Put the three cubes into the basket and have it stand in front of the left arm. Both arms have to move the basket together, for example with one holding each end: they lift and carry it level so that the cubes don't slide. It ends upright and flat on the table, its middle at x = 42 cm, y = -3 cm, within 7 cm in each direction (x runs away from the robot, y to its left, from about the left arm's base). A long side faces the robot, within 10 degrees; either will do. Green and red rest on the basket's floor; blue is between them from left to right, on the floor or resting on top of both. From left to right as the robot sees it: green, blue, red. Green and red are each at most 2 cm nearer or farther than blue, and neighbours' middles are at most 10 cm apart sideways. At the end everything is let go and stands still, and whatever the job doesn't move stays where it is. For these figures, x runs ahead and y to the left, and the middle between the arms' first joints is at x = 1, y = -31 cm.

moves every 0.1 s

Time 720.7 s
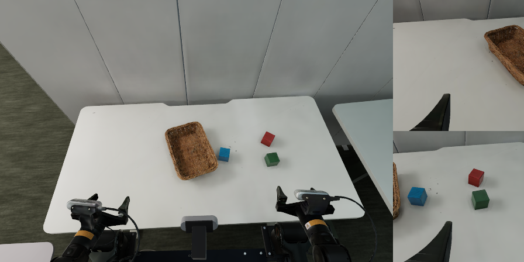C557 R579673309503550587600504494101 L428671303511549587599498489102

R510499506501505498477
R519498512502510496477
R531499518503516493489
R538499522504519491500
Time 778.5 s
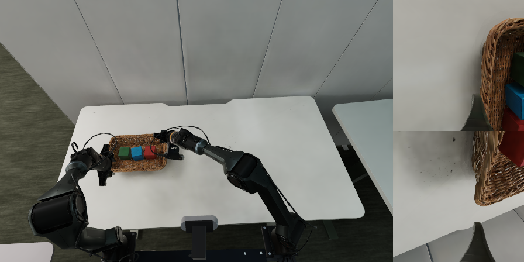C557 R462710384461577550410457494048 L405712347500597526498474597048

R500507492497501498500 L498499498
R499505493497500499500 L499499498
R499504494 L499499499
R499503496
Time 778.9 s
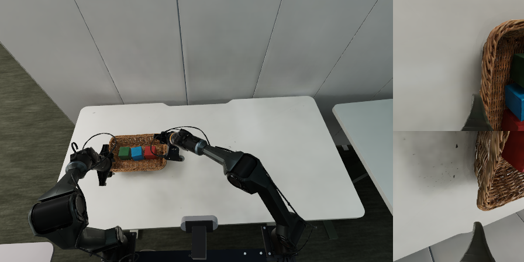C557 R462711382461578549409458496048 L404712347500597525497475597048

R499502498
hold
hold
hold
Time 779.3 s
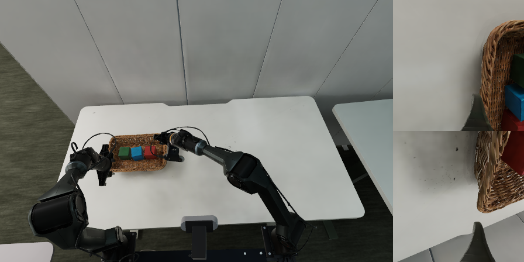C557 R462711382462579548409458496048 L404711347500597525497475597048

hold
hold
hold
hold
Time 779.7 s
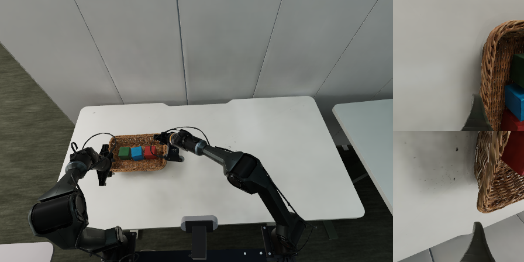C557 R462711382462579548409458496048 L404711347500597525497475597048

hold
hold
hold
hold
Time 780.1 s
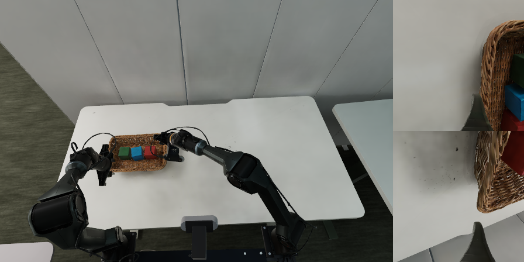C557 R462711382462579548409458496048 L404711347500597525497475597048

hold
hold
hold
hold
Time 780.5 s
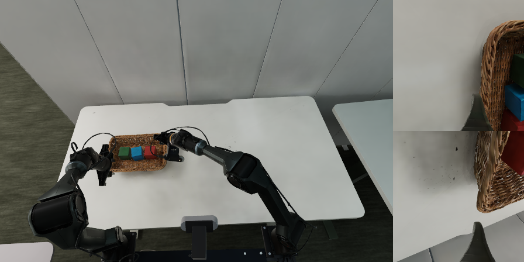C557 R462711382461579548409458496048 L404711347500597525497475597048

done
